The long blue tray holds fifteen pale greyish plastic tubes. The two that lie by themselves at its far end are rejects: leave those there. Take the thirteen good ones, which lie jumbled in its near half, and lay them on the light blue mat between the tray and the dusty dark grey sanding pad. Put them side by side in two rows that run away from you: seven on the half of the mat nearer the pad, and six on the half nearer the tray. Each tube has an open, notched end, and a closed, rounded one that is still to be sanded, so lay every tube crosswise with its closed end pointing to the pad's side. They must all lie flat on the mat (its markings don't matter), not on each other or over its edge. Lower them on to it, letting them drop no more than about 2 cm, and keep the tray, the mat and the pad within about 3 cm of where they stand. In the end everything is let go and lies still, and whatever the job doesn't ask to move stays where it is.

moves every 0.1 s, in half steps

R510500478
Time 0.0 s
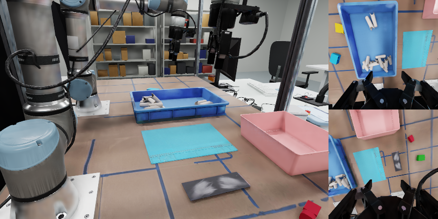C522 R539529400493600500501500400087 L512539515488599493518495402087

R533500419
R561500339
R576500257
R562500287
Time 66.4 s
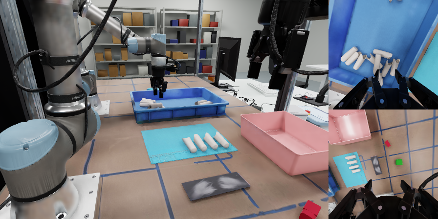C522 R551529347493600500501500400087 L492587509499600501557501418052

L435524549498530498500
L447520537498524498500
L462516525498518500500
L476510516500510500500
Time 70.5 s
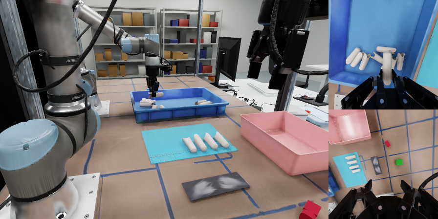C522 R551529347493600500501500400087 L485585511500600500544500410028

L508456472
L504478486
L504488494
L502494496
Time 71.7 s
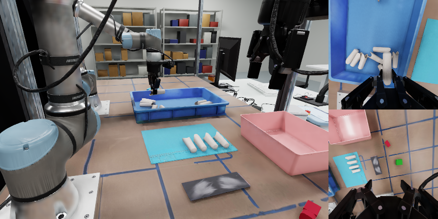C522 R551529347493600500501500400087 L488581507500600500538501408028

L573502419500570500490
L592506390500588500490
L604512362500604500490
L609522332500616500490
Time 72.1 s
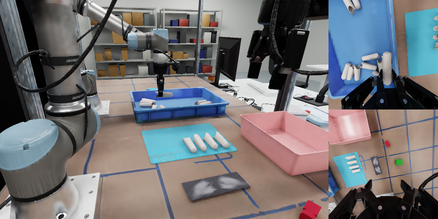C522 R551529347493600500501500400087 L498581495500600501505501400028

L609532306500626500490
L602542284500632502490
L590554266500636502490
L563546315500604502490
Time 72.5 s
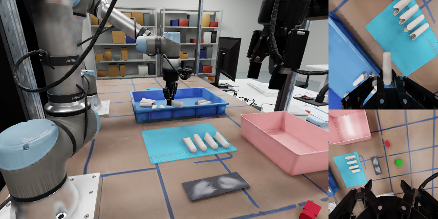C522 R551529347493600500501500400087 L511585471500600501454500411028

L551552309500602500490
L537558305500600500490
L528566294500602500490
L516570292500602500490
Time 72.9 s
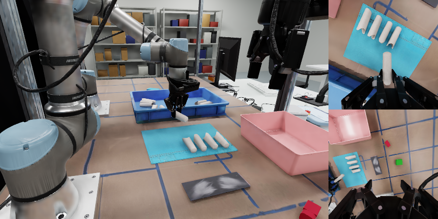C522 R551529347493600500501500400087 L516591450500600501425500434028

L505568308500592500490
L497560336500578502490
L494546378500558502490
L495532420500538500490
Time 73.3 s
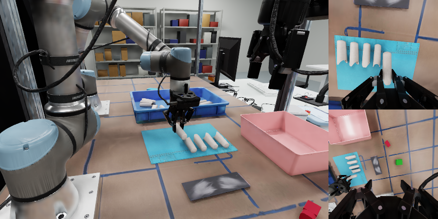C522 R551529347493600500501500400087 L516598427500600501405500468028

L497520454500522500490
L496512476500512500490
L500508488
L500506494
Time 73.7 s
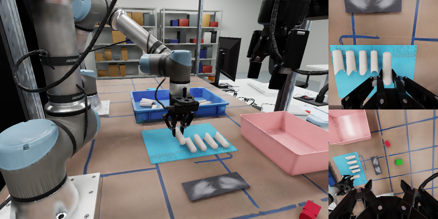C522 R551529347493600500501500400087 L516600423500600501403500475028

L500504498
L500504500
hold
hold
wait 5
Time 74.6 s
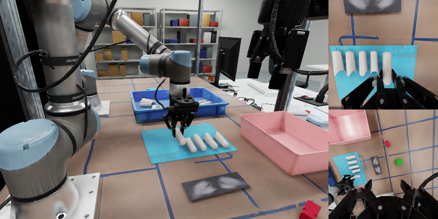C522 R551529347493600500501500400087 L516600423500600501403500475028

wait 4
L500512500
L502524500
L502534500
L502542500
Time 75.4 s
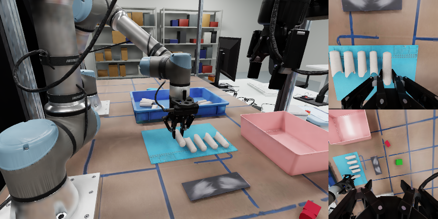C522 R551529347493600500501500400087 L516603423500600501403500475028

L502546500498502500490
L502548500
L502544500
L500534500498502500514
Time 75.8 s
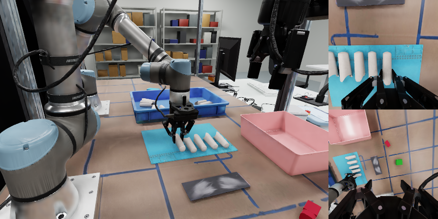C522 R551529347493600500501500400087 L516608423500600500403500476028

L500522500500502500506
L500512500500502500506
L500506500500500500506
hold
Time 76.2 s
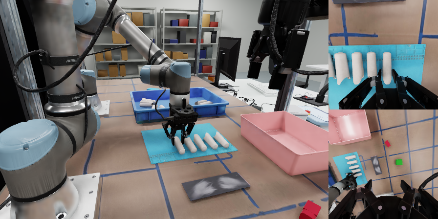C522 R551529347493600500501500400087 L516610423500600500403500476035

hold
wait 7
L500462500
L500424500
L496390524500484500500
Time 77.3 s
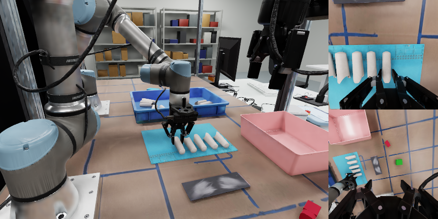C522 R551529347493600500501500400087 L516608423499600500403500476034

L495362548500468498500
L489356576500454498512
L486354596500444500512
L487390582500454500512
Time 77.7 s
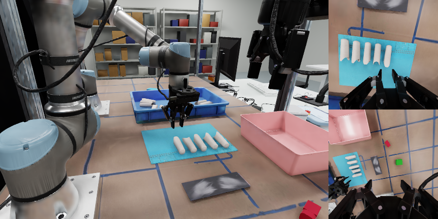C522 R551529347493600500501500400087 L515592431500600500408500461039

L489424558500468500512
L493454534500482500500
L496476518500490500500
L498486508
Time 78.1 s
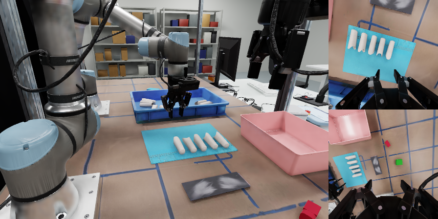C522 R551529347493600500501500400087 L514585436500600500413500451046

L498492504
L498494502
L498494500
L498494500
L500496500
L500496500
L500496500
L500496500
L500496500
L500496500
L500496500
hold
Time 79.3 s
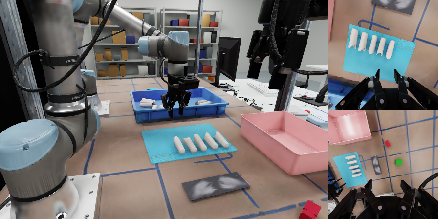C522 R551529347493600500501500400087 L514584436500600500413500450046

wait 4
L500500502
L502500506500494500500
L504500514500488500500
L504500524500478500500
L505502536500468500500
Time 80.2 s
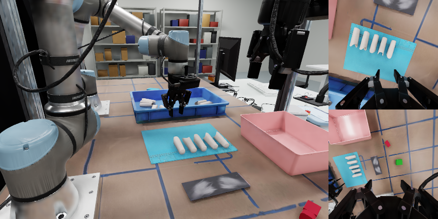C522 R551529347493600500501500400087 L515584438500600500416500446046

L505504548500458500500
L507504558500448500500
L509504568500438500500
L509504576500430500500
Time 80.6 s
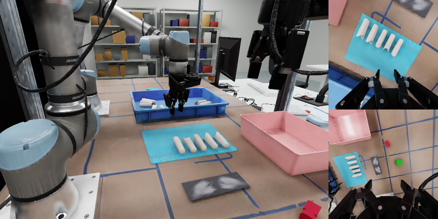C522 R551529347493600500501500400087 L516584444500600500428500431046

L506504584500422500500
L506504592500416500500
L504506598500408500500
L502506604500404500500
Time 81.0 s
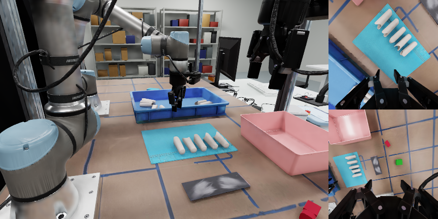C522 R551529347493600500501500400087 L516584453500600500451500413046

L500508608500398500500
L496508610500394500500
L492508614500390500500
L490508614500388500500
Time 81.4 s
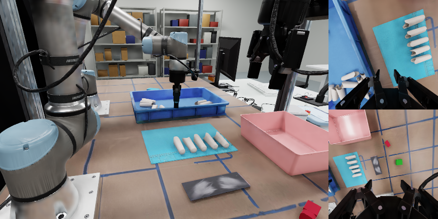C522 R551529347493600500501500400087 L516585468500600500498500400046

L486508616500386500500
L482510616500384500500
L478510614500384500500
L476512612500384500500
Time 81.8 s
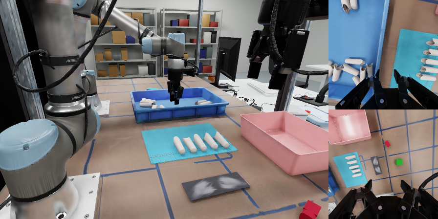C522 R551529347493600500501500400087 L515586482500600500544500410046

L474512608500384500500
L470512605500386500500
L468512601500388500500
L466512595500392500500
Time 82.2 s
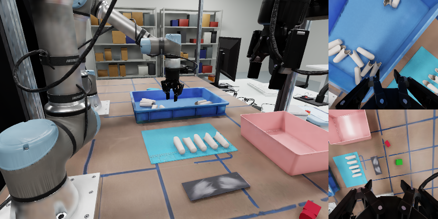C522 R551529347493600500501500400087 L511587495500600500581500441046

L466512591500396500500
L464512585500400500500
L465512579500406500500
L467512571500412500500
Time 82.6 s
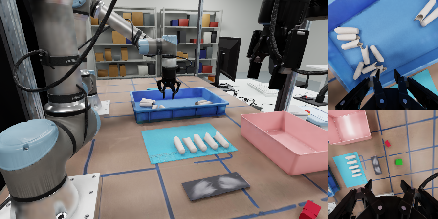C522 R551529347493600500501500400087 L508588504500600500597500475046

L467512565500418500500
L469510557500424500500
L471510551500432500500
L475508544500442500500
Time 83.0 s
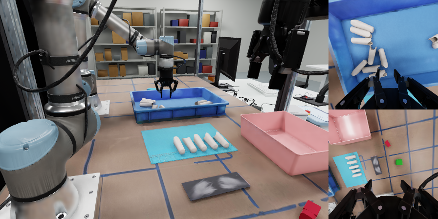C522 R551529347493600500501500400087 L504589512500600500600500508046

L477508536500452500500
L482506528500462500500
L486506520500472500500
L492504512500482500500
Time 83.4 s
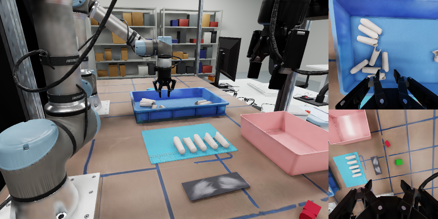C522 R551529347493600500501500400087 L502589516500600500596500527046

L494504508500490500500
L496502504
hold
hold
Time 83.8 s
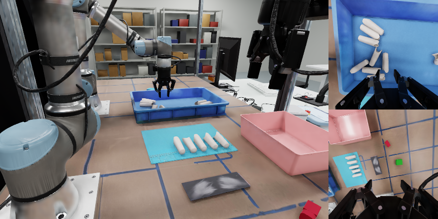C522 R551529347493600500501500400087 L501590517500600500595500531046

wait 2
L500514500
L500526500
L500538500
L500546500
L500550500
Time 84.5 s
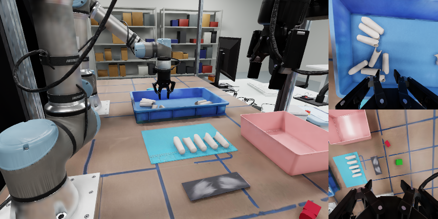C522 R551529347493600500501500400087 L501592517500600500595500531046

L500552500
L498552500
L498552498
L498542498
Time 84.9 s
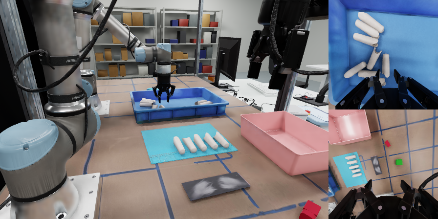C522 R551529347493600500501500400087 L501599517500600500595500531046

L500542498
L500542500
L500546500
L500550500
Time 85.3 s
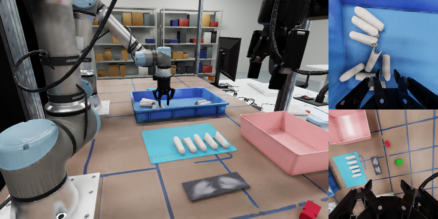C522 R551529347493600500501500400087 L501604517500600500595500531046

L500552500
L500552500
L498540500
L498528498500500500460
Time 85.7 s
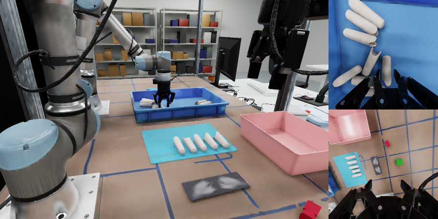C522 R551529347493600500501500400087 L501609517500600500595500531046

L498518498500500500460
L500510498500500500460
L500506500
L500504500500500502466
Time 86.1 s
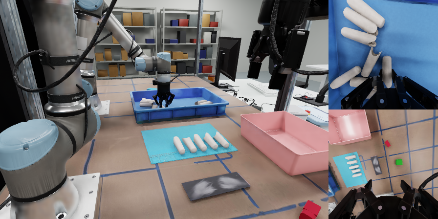C522 R551529347493600500501500400087 L501611517501600500595499532029

L500504500500500502471
L500504500500500502471
L500504498500500502471
hold
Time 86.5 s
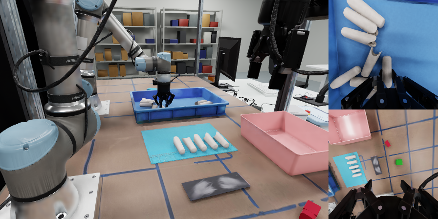C522 R551529347493600500501500400087 L501611517500600500595500532029

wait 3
L500468500
L500434500
L500408500
L502394500
L500392500
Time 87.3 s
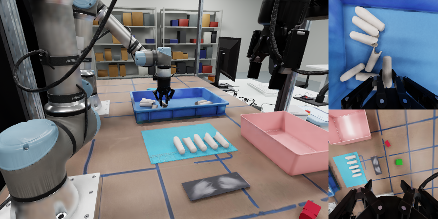C522 R551529347493600500501500400087 L501602517499600500595500532029

L500392498
L500400484500516498490
L503408470500532498490
L503416454500548500490
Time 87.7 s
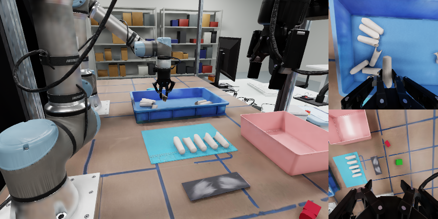C522 R551529347493600500501500400087 L501591517500600500596500529029

L503422446500558500490
L503442456500548500490
L503460468500534500490
L502476480500520500490
